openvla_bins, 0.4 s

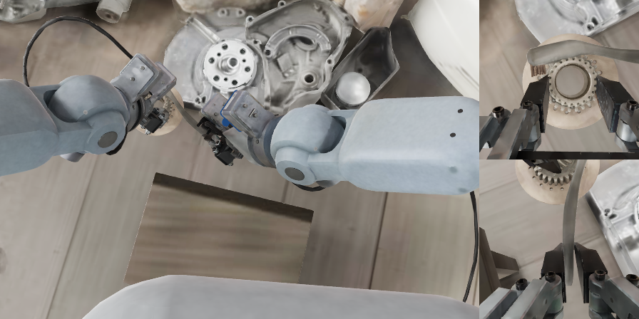R -53 -43 1093, -48 -8 88, 56 -79 23, 11. L -142 -94 1101, 16 -13 98, 73 68 -3, 38. Camera 1186, 0 -28 -96

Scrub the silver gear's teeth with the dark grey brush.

136 134 128 128 128 128 0 128 128 128 128 128 128 49
